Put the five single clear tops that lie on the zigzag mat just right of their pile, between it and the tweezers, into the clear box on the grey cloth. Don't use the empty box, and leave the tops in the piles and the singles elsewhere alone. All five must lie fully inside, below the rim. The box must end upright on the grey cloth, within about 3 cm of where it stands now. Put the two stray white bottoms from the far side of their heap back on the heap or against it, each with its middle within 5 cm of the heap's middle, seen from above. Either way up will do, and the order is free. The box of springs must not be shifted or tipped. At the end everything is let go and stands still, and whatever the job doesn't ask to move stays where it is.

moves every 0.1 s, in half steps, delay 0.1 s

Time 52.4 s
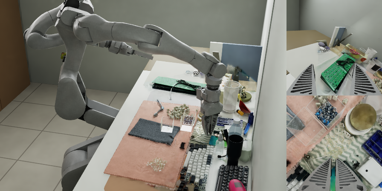C528 R571765647499600500588501548012e498645619 L505726787592539509523468408119e346680756 E500530

R507428491
R497424492500506500500
R484428496500512500500
R447442504500524498500
R414454511502534498500
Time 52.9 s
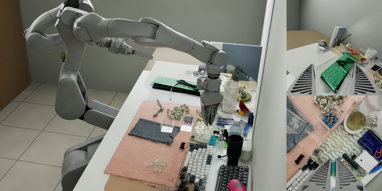C528 R568750645499600499590502543012e494638614 L505726787592539509523468408119e346680756 E500530

R397468519502544498500
R395478523502550496500
R389490524500550498500
R388496526500548498500
R397506523500540500500
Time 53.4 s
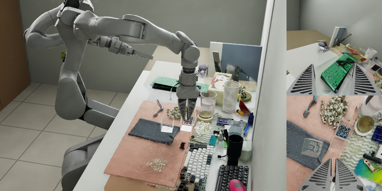C528 R541746649499600500600501504012e480632602 L505726787592539509523468408119e346680756 E500530

R407510524500534500500
R432522517500522500500
R449532508500512502500
R473538505500506502500
R488542501
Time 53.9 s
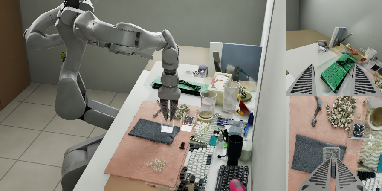C528 R524751654500600501598500482012e475637598 L505726787592539509523468408119e346680756 E500530

R494532499
R498520502
R502508504500500500514e508486505
R502502504e508480505
R510494503500500498495
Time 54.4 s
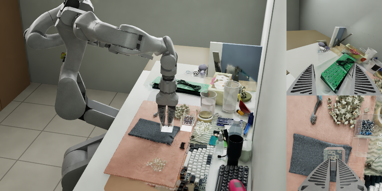C528 R522757654498600500598502481019e477639599 L505726787592539509523468408119e346680756 E500530

R508496501500500498495
R504498500500500500495
hold
hold
hold
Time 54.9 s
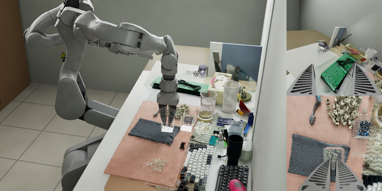C528 R523757654499600500598501481013e477638599 L505726787592539509523468408119e346680756 E500530

hold
R500488500
R500476500
R506466505
R511462509
R534468534500502498507
R555478552498504498507
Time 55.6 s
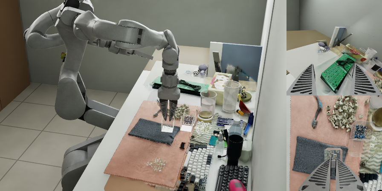C528 R524751655499600501598501481013e478635600 L505726787592539509523468408119e346680756 E500530

R571494568498504500505e586478576
R580502581498504502500e592484595
R596506593498504500500
R590516594498504502500
R573530583498504502500
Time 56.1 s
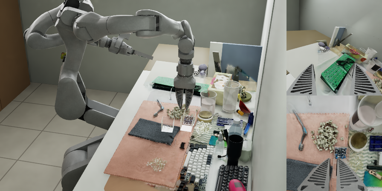C528 R547746677500600501597500475020e498632621 L505726787592539509523468408119e346680756 E500530

R560536573
R533544546
R515546524500500500500
R501542508
R500536504
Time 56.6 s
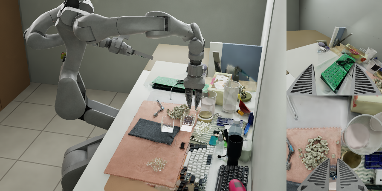C528 R558755689500600500596500474020e507639637 L505726787592539509523468408119e346680756 E500530

R498528502
R498522502
R500516500
R500510500
R502506500e501496506
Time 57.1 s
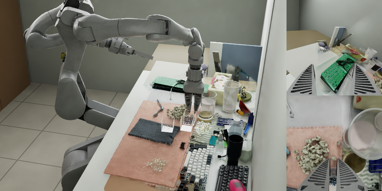C528 R557760689500600501596500473020e507642638 L505726787592539509523468408119e346680756 E500530

R502504500e501494506
hold
hold
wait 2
R500510496
R500518496
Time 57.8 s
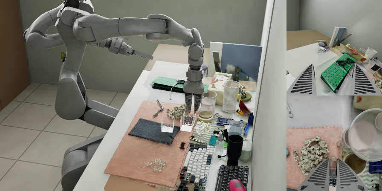C528 R558761689500600501596500474020e507642638 L505726787592539509523468408119e346680756 E500530

R498520500
R498518500
R498514500
R498512500
R500508500
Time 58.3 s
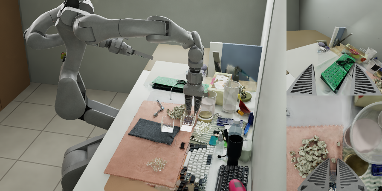C528 R558764689500600501596500473020e507643639 L505726787592539509523468408119e346680756 E500530

R500506500
R498504500500500502495
R498502500500500502495
R500502500500500500495
R498502500500500500495
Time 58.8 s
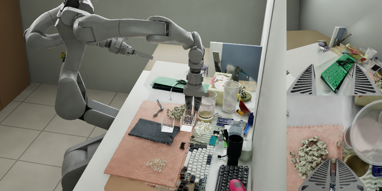C528 R558765689500600501596501473014e507644639 L505726787592539509523468408119e346680756 E500530

R496502500500500500495
R498502500500500500495
R498500500500500500495
R498500500500500502495
R498500500500500502508
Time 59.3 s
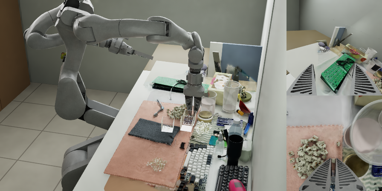C528 R558765689500600501596500473011e507644639 L505726787592539509523468408119e346680756 E500530

hold
hold
hold
R500490500
R500480500
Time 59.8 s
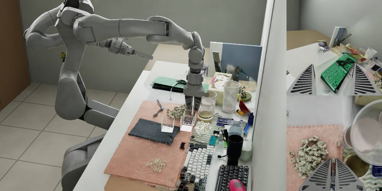C528 R557765689499600501596501473011e507644639 L505726787592539509523468408119e346680756 E500530

R493462507
R485450512
R466446534
R450450549
R451468543
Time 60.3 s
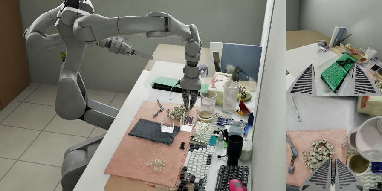C528 R552756694499600501596501473010e507639639 L505726787592539509523468408119e346680756 E500530

R460482534
R469498525e502480514
R474510517e502480514
R496508516
R499512508
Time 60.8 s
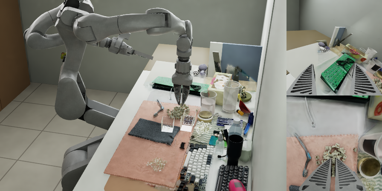C528 R543755700499600500596501473010e508636642 L505726787592539509523468408119e346680756 E500530

R498512502
R500508502e501484508
R502504502500500498514e501478508
R509492509
R504494504500500500496
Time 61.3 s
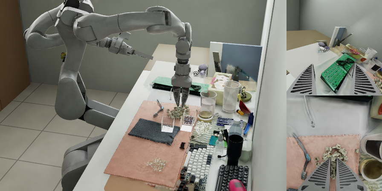C528 R543758701499600500596501473019e508635643 L505726787592539509523468408119e346680756 E500530

R500496502500500500495
R504496500500500500495
hold
R502498498
R502498498
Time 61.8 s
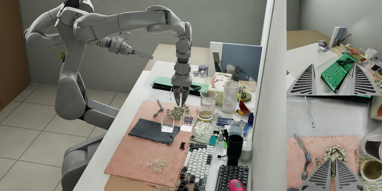C528 R543757701499600500596501473012e508634643 L505726787592539509523468408119e346680756 E500530

hold
hold
hold
R500500500500500500505
R500500500500500500505
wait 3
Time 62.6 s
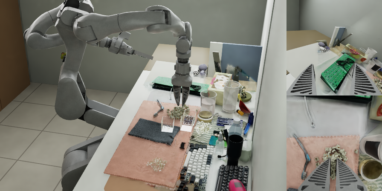C528 R543757701499600500596501473016e508634643 L505726787592539509523468408119e346680756 E500530

hold
R500490500
R500480500
R506476503498482498500
R513478506498466498500
R525486511496444498506
R533494514494428497506
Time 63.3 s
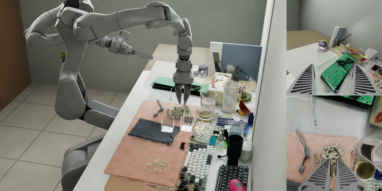C528 R546753700501600498600499490017e508630644 L505726787592539509523468408119e346680756 E500530

R530500519492416497500
R530504517492410497500
R530508517492410497500
R530510515494412497500e502510498
R525512513494426499500e503518494
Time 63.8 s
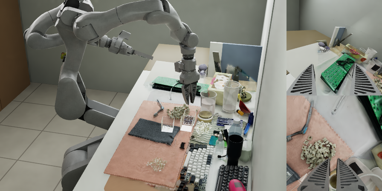C528 R556754702508599493578498563021e507625648 L505726787592539509523468408119e346680756 E500530

R515520508496442502500
R511520505498458500500
R506516505498470500500
R504514504498478500500
R504516502498482502500
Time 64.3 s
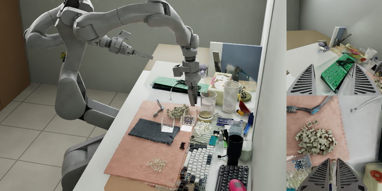C528 R560757703513599494544500590021e508627647 L505726787592539509523468408119e346680756 E500530

R502518502500490502500
R502518500
R500514500
R500510502
R498508504
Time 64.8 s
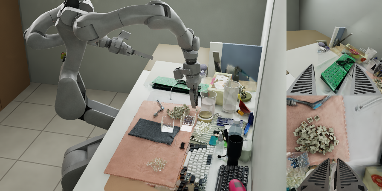C528 R561760703513599494539501592021e508630648 L505726787592539509523468408119e346680756 E500530

R498506502
R498504502
R498502502
R498502502
R498502502
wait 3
R502510500
R504518498
R504518496
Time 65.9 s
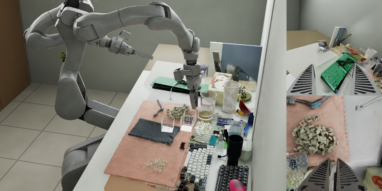C528 R562762703512599494539500592021e509631648 L505726787592539509523468408119e346680756 E500530

R504516498
R502512498
R502508498
R502504500
R500504500
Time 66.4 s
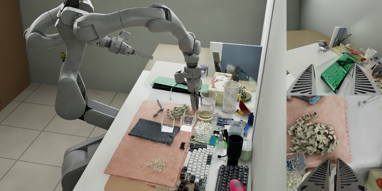C528 R563765702512599494539501592021e509633649 L505726787592539509523468408119e346680756 E500530

R500502500500500500495
R500500500500500500495
R500500500500500500495
R500500500500500500495
R500500500500500500495
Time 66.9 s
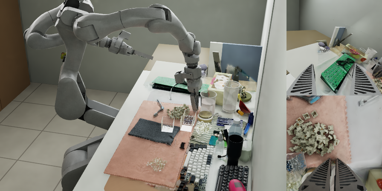C528 R563765702512599494539501592013e509634649 L505726787592539509523468408119e346680756 E500530

R500500500500500500495
R500500500500500500495
R500500500500500500495
R500500500500500500508
hold
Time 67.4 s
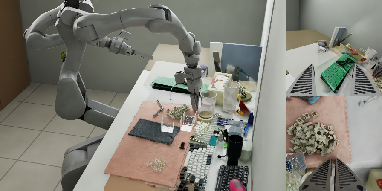C528 R563765702512599494539501592012e509634649 L505726787592539509523468408119e346680756 E500530

hold
hold
R496490502
R492480503
R487460507
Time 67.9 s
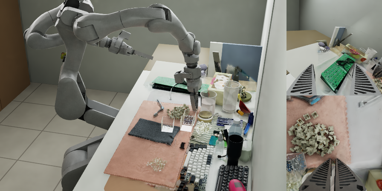C528 R562765702512599494538501592012e509633649 L505726787592539509523468408119e346680756 E500530

R485448510
R479452506502520500500
R474460499504536500500
R465470488506556501500
R458474483508572503500e492496463
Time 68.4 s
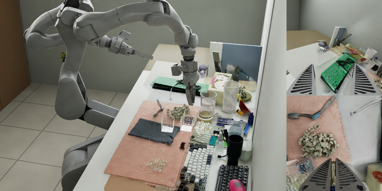C528 R556756702510599494555500584012e507626646 L505726787592539509523468408119e346680756 E500530

R456480477508584503500e492510459
R449488470509590507500
R449496468507582507500
R453498469506576505500
R459504473506560505500
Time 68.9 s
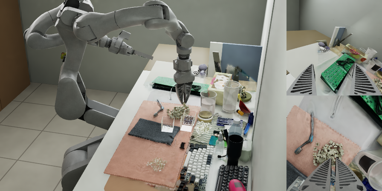C528 R545751698502600498597498525012e506628637 L505726787592539509523468408119e346680756 E500530

R465508474504544504500e494540467
R471512485502530502500
R473518485502522504500
R483520492502512504500
R492520497
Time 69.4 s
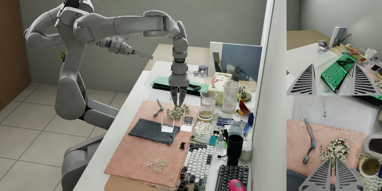C528 R539754694500600500600500494012e504636632 L505726787592539509523468408119e346680756 E500530

R498512502e503492506
R498506504e503486508
R506496505500500498514
R502498502
R500498500500502500496
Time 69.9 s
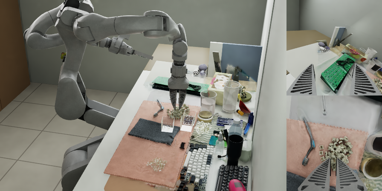C528 R538757693500600500600500493020e505636632 L505726787592539509523468408119e346680756 E500530

R498498500500502500495
R500498500500500500495
hold
hold
hold
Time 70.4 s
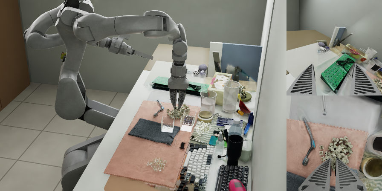C528 R538757693499600500600501492013e505636632 L505726787592539509523468408119e346680756 E500530

hold
R500490500
R500482500
R492462497
R485446494
R466436484500502500540
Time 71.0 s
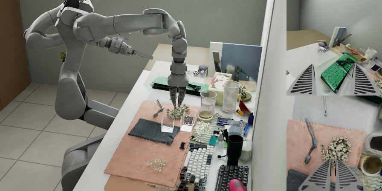C528 R537752693500600500600500493013e504632631 L505726787592539509523468408119e346680756 E500530

R450436474500502500540e472444465
R454448475500500500535e471446469
R466456482500498498517
R477470489500500498508
R485482490
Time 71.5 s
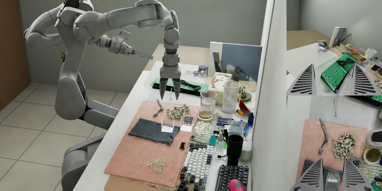C528 R527739688499600500600501492065e498622624 L505726787592539509523468408119e346680756 E500530

R492490495e490476497
R496496500e494478501
R502496504
hold
hold
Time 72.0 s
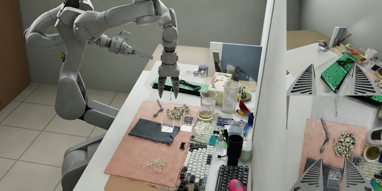C528 R526737687500600500600500492066e497619624 L505726787592539509523468408119e346680756 E500530

hold
hold
hold
hold
hold
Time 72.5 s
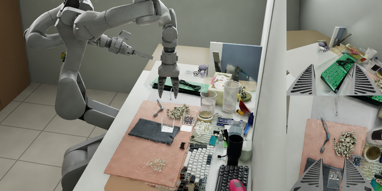C528 R525737687500600500600500492066e497619624 L505726787592539509523468408119e346680756 E500530

hold
hold
hold
hold
hold
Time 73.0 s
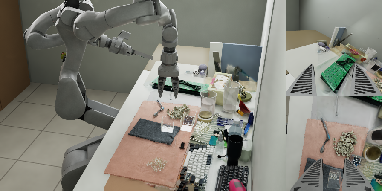C528 R525737687500600500600500492066e497619624 L505726787592539509523468408119e346680756 E500530

hold
hold
hold
hold
hold
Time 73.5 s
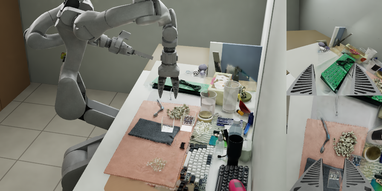C528 R525737687500600500600500492066e497619624 L505726787592539509523468408119e346680756 E500530

done
